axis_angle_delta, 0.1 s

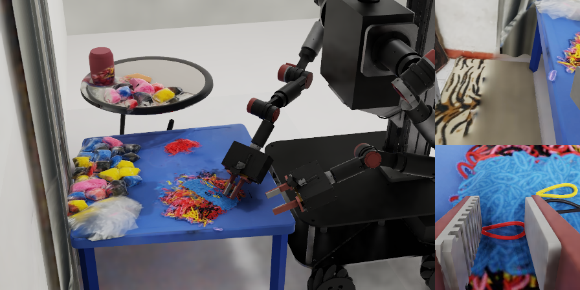R 465 171 28, 59 47 -66, 62 -78 0, 22. L 390 397 141, 93 -1 -37, -1 -100 1, 70. Camera 810 1720 1118, -17 -85 -50, -98 19 0

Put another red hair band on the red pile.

right position: 0.1 -0.4 1.1; rotation: -0.44 0.21 -0.88 0.3; gripper: 1.8
left position: 0.0 0.0 0.0; rotation: -0.85 0.46 0.24 0.1
